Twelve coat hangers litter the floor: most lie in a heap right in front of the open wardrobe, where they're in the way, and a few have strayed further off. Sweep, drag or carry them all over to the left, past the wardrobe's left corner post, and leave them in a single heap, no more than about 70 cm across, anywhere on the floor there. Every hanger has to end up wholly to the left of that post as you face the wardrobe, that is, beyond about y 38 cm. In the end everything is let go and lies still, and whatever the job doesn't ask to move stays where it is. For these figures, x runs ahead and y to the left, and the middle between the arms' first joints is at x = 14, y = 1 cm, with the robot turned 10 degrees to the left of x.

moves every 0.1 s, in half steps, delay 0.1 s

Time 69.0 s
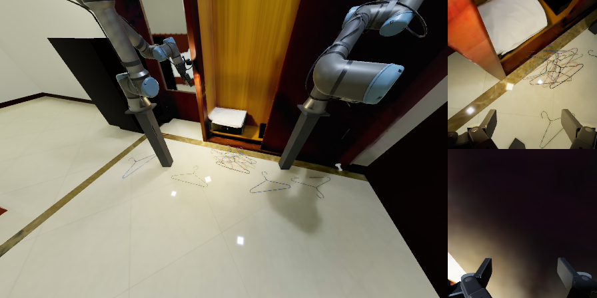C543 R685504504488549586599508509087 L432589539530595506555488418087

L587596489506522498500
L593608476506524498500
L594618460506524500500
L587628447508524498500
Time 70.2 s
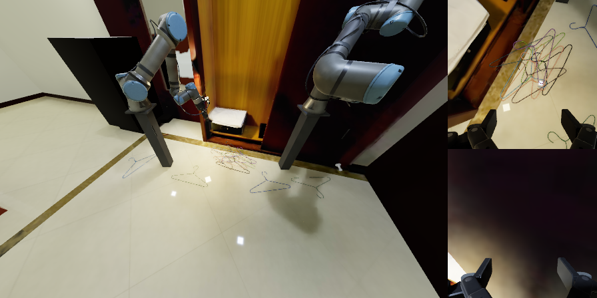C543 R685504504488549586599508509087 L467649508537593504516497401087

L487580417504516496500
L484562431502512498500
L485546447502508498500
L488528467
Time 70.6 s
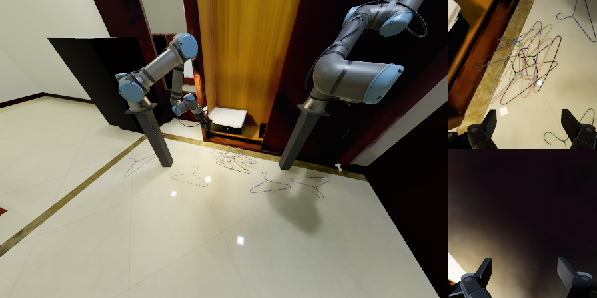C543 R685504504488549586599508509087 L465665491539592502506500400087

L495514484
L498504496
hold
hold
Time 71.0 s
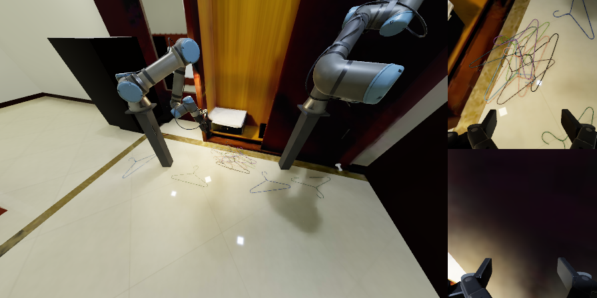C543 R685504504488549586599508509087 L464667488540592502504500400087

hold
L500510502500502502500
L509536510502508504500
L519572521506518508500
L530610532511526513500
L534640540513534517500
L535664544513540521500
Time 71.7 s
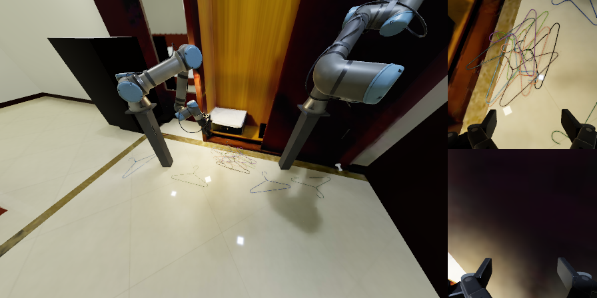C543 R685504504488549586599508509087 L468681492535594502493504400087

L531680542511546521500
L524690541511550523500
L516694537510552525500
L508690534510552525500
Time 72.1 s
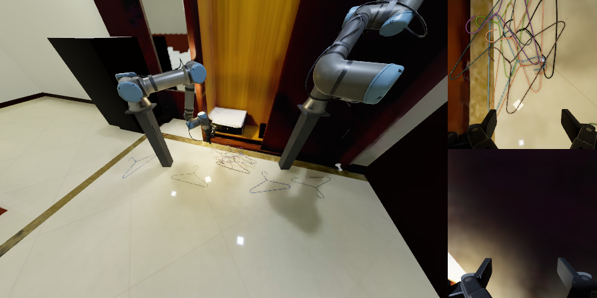C543 R685504504488549586599508509087 L474713500522598501464509407087

L500680526507550524500
L491664521505548522500
L487644515501544520500
L485618511501538518500
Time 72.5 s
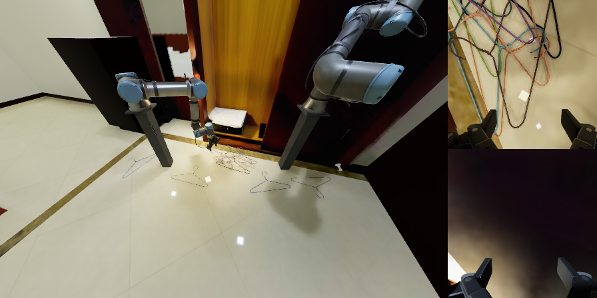C543 R685504504488549586599508509087 L474741504509600501439506421087

L486588507501528512500
L488554505500516508500
L494524498500508504500
L496506498
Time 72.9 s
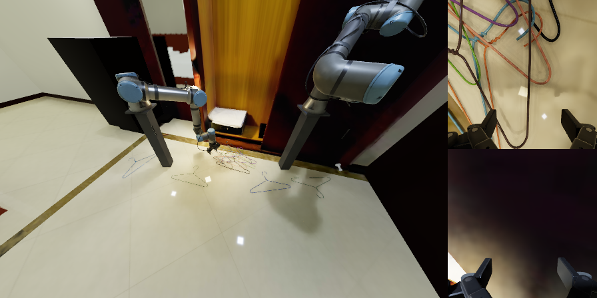C543 R685504504488549586599508509087 L472759506500600500425500434087

hold
hold
hold
L500506500500500500460
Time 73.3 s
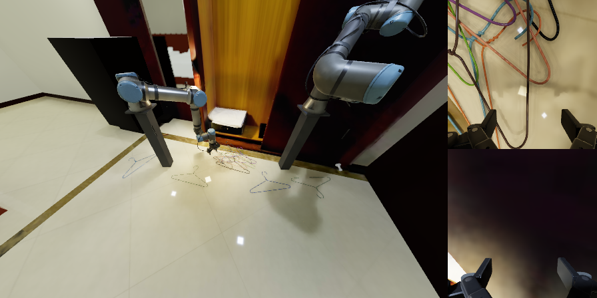C543 R685504504488549586599508509087 L472759506500600500424500435087

L500512500500500500460
L500516500500500500460
L500516500498500500460
L500518500498500500460
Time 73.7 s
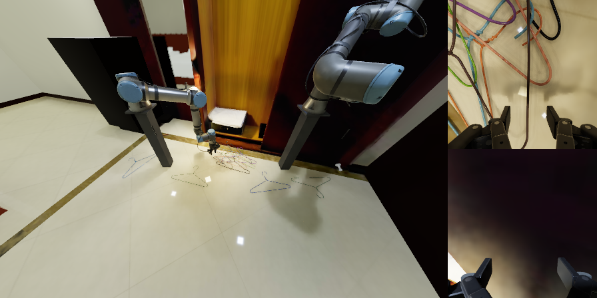C543 R685504504488549586599508509087 L472761506500600500424500435050

L500518500500500500460
L500516500500500500468
L500512500500500500484
L500506500500500500493
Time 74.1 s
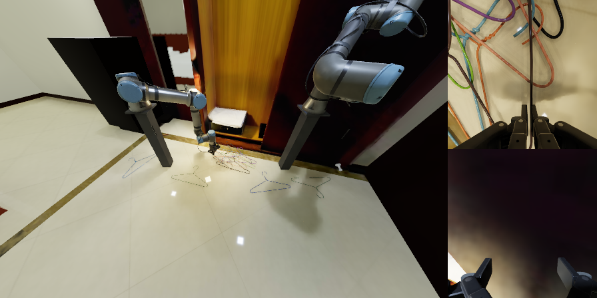C543 R685504504488549586599508509087 L472764506500600500424500435005

hold
hold
hold
L490492493
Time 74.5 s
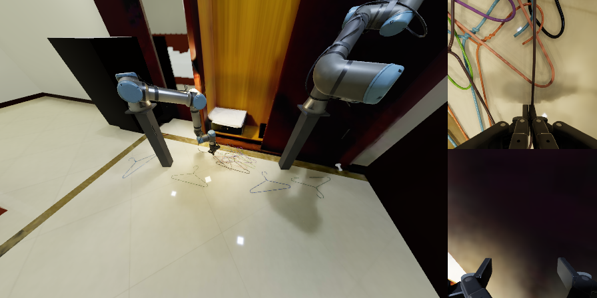C543 R685504504488549586599508509087 L472765506500600500424500435004

L479482487
L459458478
L452440475
L463454482
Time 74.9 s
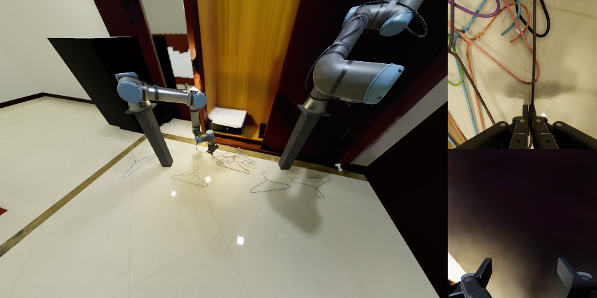C543 R685504504488549586599508509087 L466761503499600500424499435004

L488478495
L506498506
L504498504
L504498504
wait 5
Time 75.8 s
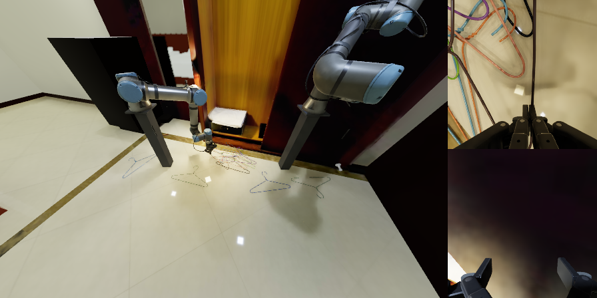C543 R685504504488549586599508509087 L463756501500600500424500435004

hold
L486508469500506500496
L450526393500524500496
L390546302500546500496
L329554248498564500496
L370536329498544500496
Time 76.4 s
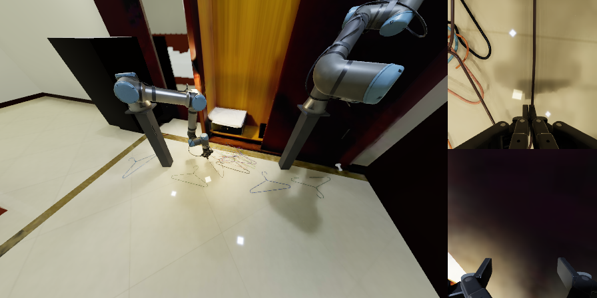C543 R685504504488549586599508509087 L453761480500600500414500449004

L355526352500544502496
L357516382500540500496
L347514379500544502496
L423506448500520500496
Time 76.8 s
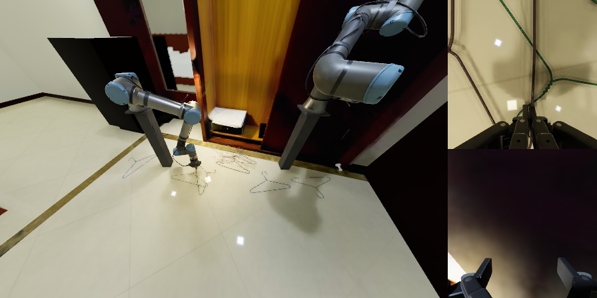C543 R685504504488549586599508509087 L426765452500600500403500476004

L475504485
L492502498
L494502498
L496502498
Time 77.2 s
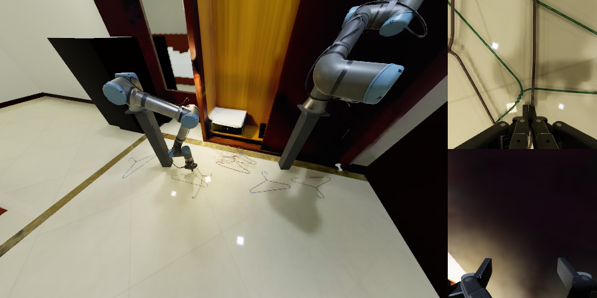C543 R685504504488549586599508509087 L420766448500600500402500482004

L496502498
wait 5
L500496500500500500514
L500494500500500500511
L500474500500500500511
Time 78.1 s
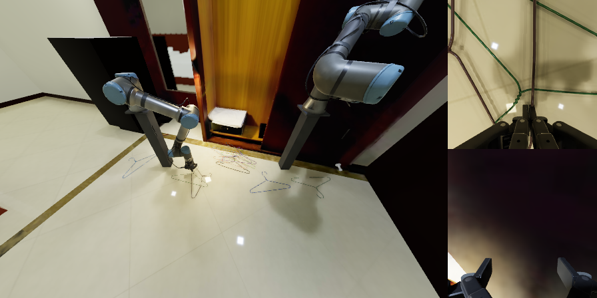C543 R685504504488549586599508509087 L420766448500600500402500482009

L504458502
L523442485
L542440469
L557438455
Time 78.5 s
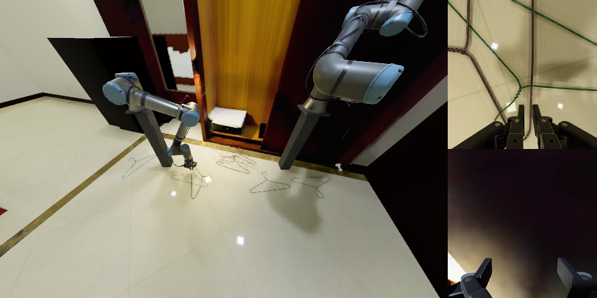C543 R685504504488549586599508509087 L421759447500600500402500482014

L558438457
L557438455
L557436455
L536458470
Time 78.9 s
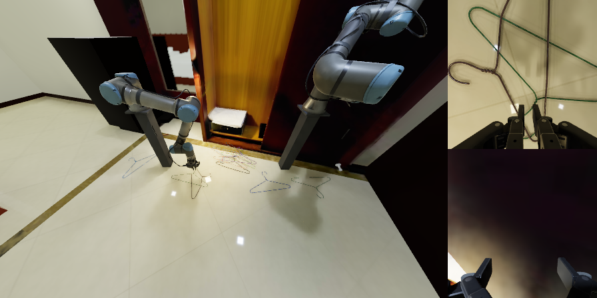C543 R685504504488549586599508509087 L431748439500600500402500482014

L517480487
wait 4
L510504503500496500500
L533516510500486500500
L565534520498470500500
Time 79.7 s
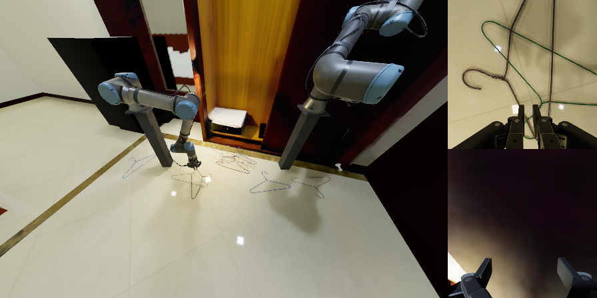C543 R685504504488549586599508509087 L435745436500600500402500480014

L598548532498454500500
L623556547498442500500
L646558561500432500500
L661554575500424500500
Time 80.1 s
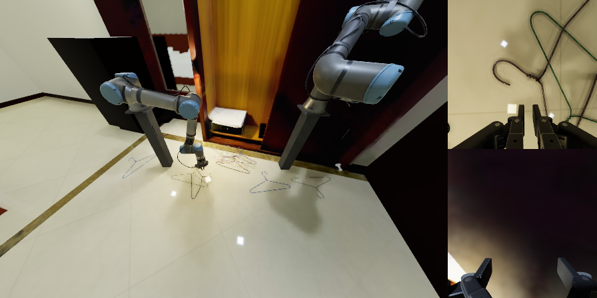C543 R685504504488549586599508509087 L453753443500600500412500453014

L668544588500420502500
L666532600500418502500
L659520609500420502500
L645508608500424500500
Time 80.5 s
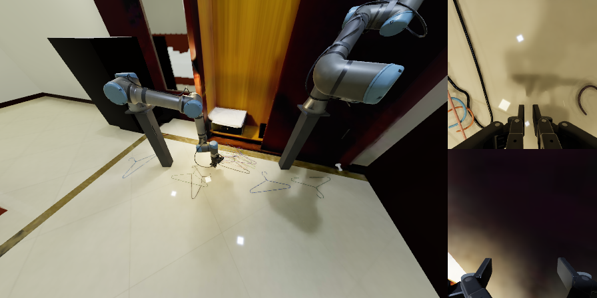C543 R685504504488549586599508509087 L480759456500600500439500421014

L626498605500434500500
L600492592500444500500
L575492574500456500500
L543494546500472500500
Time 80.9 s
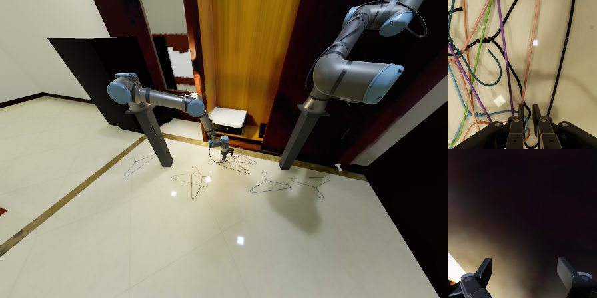C543 R685504504488549586599508509087 L504759475500600500478500402014

L517500519500488500500
hold
hold
hold
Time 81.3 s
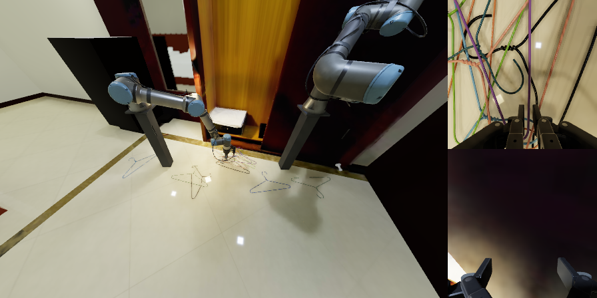C543 R685504504488549586599508509087 L510759481500600500490500401014

hold
L528506496500500494500
L590512493501498476500
L641512486500498462500
L627506482500498464500
L565500486499500480500
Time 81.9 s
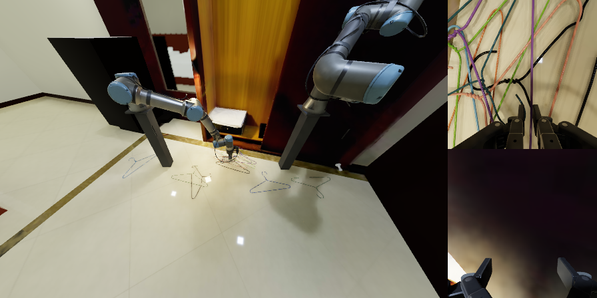C543 R685504504488549586599508509087 L526760480515599501491502400014

L516500493
hold
hold
hold
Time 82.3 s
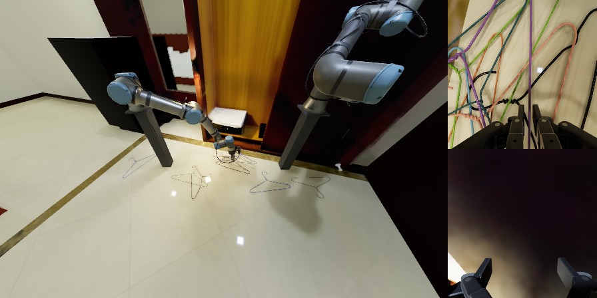C543 R685504504488549586599508509087 L531760479521598500491502400014

L502512500500500502500
L502534498500500504500
L500542498500500506500
L496530496
L496510498
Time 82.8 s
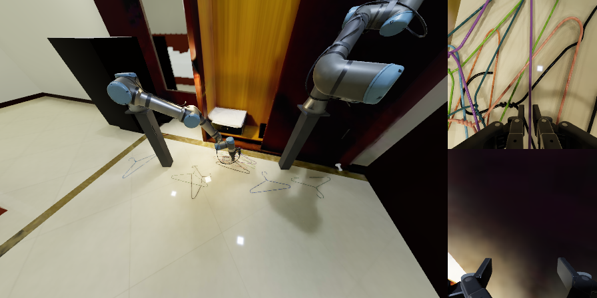C543 R685504504488549586599508509087 L532765478519598500491502400014

hold
hold
hold
hold
L500500500500500500485
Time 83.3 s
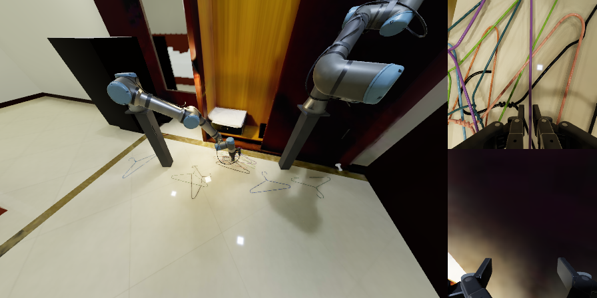C543 R685504504488549586599508509087 L531766478518598500491502400014

L500500500500500500485
L500500500500500500486
hold
L485466487
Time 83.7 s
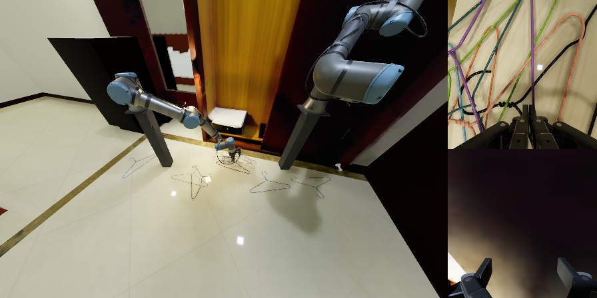C543 R685504504488549586599508509087 L531766478518598500491502400004

L473432476
L458408460
L459410456
L445420449
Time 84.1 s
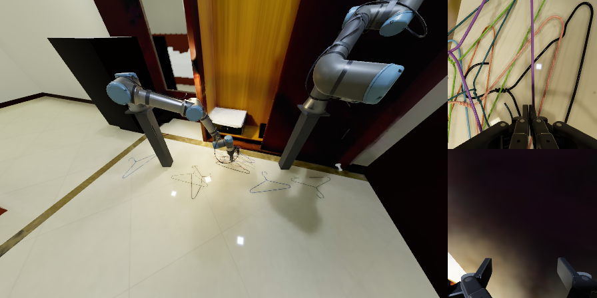C543 R685504504488549586599508509087 L525755473518598500491502400004

L445420447
L468448466
L489474485
L506496502
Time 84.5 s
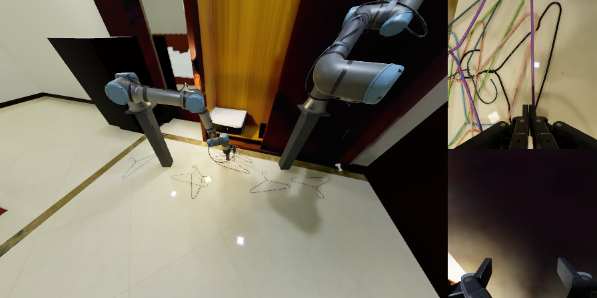C543 R685504504488549586599508509087 L516744465518598500491502400004

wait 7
L496502498500502500496
L479514489500510500496
L450528475500520502496
L419546459500532502496
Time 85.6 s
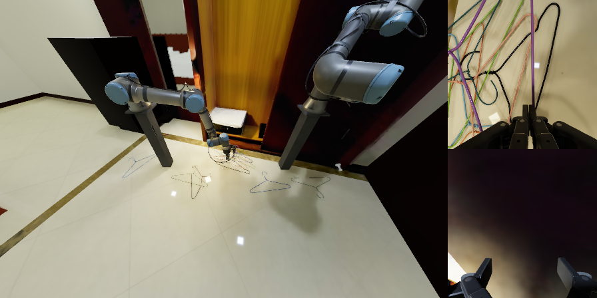C543 R685504504488549586599508509087 L516744465518598500490502401004

L391558446500542504496
L370562440498550502496
L350562433498556502496
L336558430498560502496
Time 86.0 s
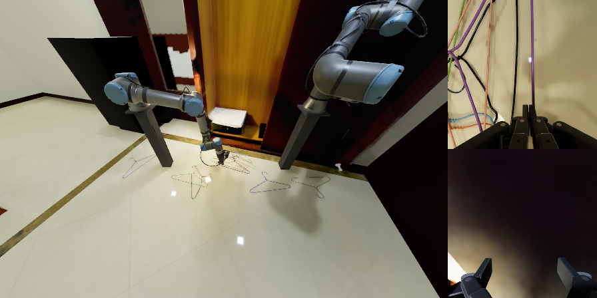C543 R685504504488549586599508509087 L497754456517599495463502407004

L328552430500562502496
L322544432498564500496
L320534435498564500496
L324524440498564498496
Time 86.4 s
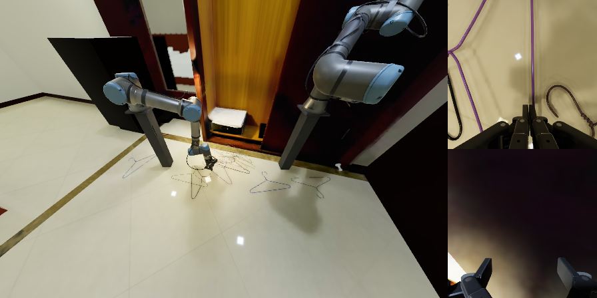C543 R685504504488549586599508509087 L471761446514599490434501425004

L334514446498560498496
L349506455496554498496
L367500460496548498496
L390496468498540498496
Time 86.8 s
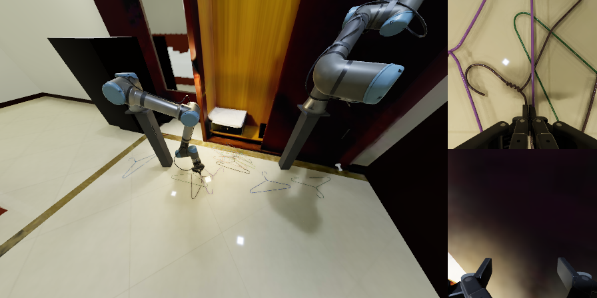C543 R685504504488549586599508509087 L440764436510598483410502457004

L414496475498530498496
L445496485500518500496
L471500492500508500496
L486500497
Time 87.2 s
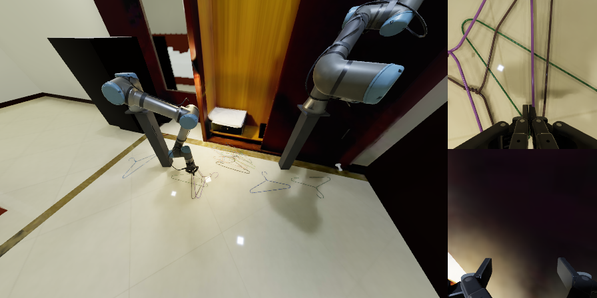C543 R685504504488549586599508509087 L427763432508598481404503473004

L492502498
L492502498
L494502498
L494502498
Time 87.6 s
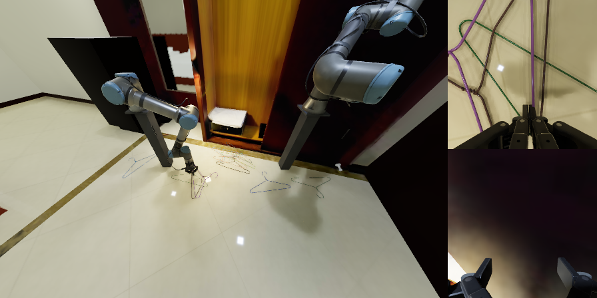C543 R685504504488549586599508509087 L426763432508598481404503474004

L496502498
hold
hold
hold
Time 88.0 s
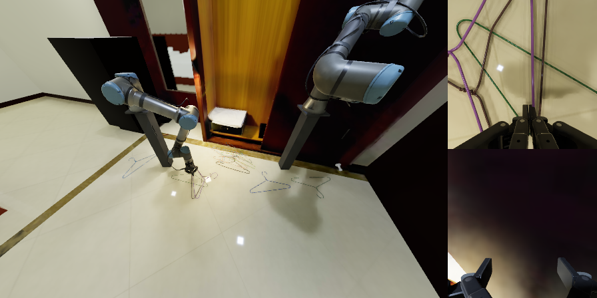C543 R685504504488549586599508509087 L426763432508598481403503474004

hold
L500496500500500500514
L500494500500500500514
L500474500500500500514
L504458502
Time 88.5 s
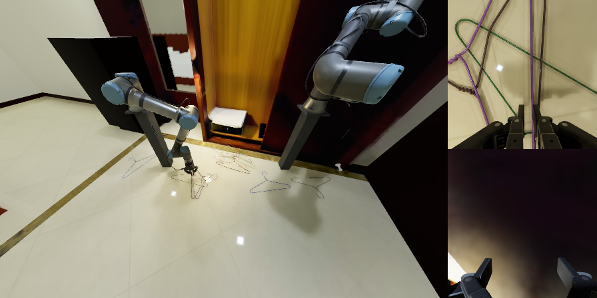C543 R685504504488549586599508509087 L425762432507598481403502474016

L530440500
L558438501
L578434501
L576434501
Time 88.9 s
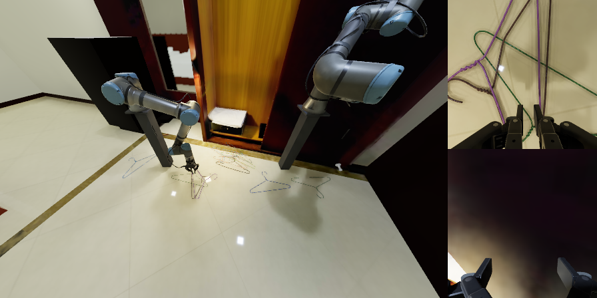C543 R685504504488549586599508509087 L431753432508598481403502474018

L576434501
L576434499
L550458499
L524480501
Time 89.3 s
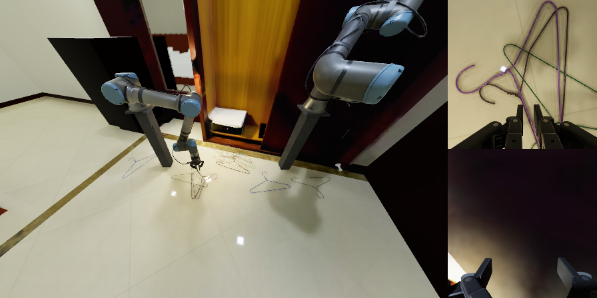C543 R685504504488549586599508509087 L443742432508598481403502474018

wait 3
L508504504
L527516514502498502500
L558536529504496502500
L585554545506494504500
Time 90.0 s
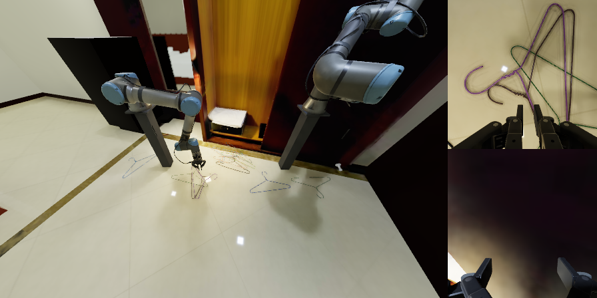C543 R685504504488549586599508509087 L448742433507598482404502474018

L610564562508494502500
L629566576508494504500
L642564590510492503500
L648556599510492505500
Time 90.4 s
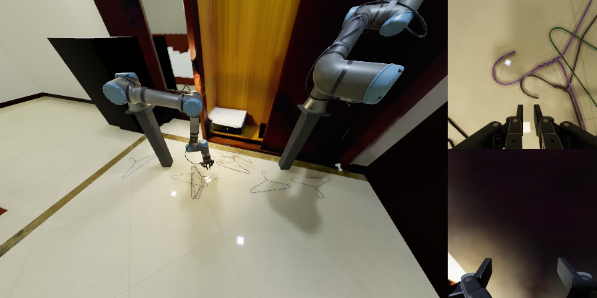C543 R685504504488549586599508509087 L468753444506599487405502470018

L649544609512492505500
L645530616510492505500
L635516616510492505500
L621504611508492506500
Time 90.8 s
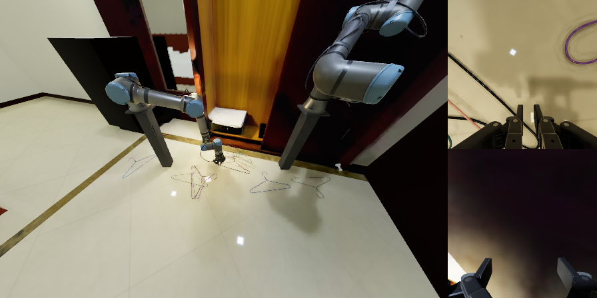C543 R685504504488549586599508509087 L492760461504600493406501466018

L602496602508492506500
L581492587506494506500
L558490569506496504500
L535492544
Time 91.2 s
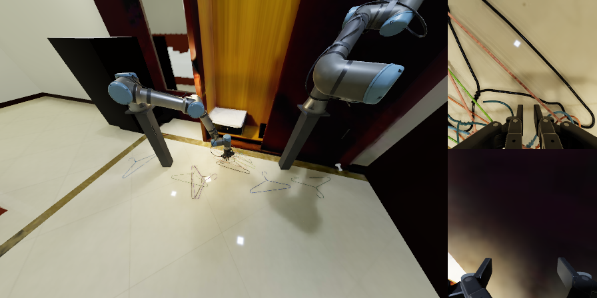C543 R685504504488549586599508509087 L513759481501600499408500461018

L513498519
L500502504
hold
hold
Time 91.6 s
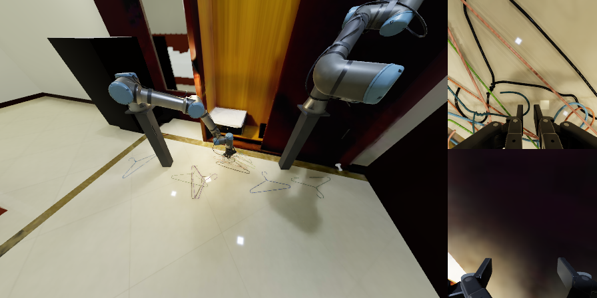C543 R685504504488549586599508509087 L517759485500600500408500461018

hold
hold
L502516502
L502542502
L502554502
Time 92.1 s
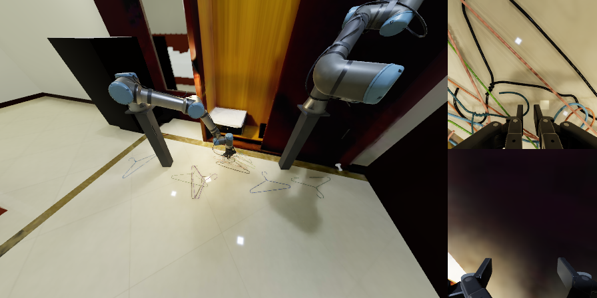C543 R685504504488549586599508509087 L517760485500600500408500461018

L498536500
L498512500
hold
hold
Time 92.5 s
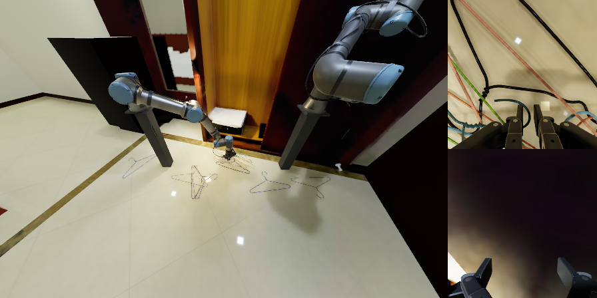C543 R685504504488549586599508509087 L516766485500600500408500461018

hold
L502498502500500500482
L502498502500500500482
L502498500500500500483
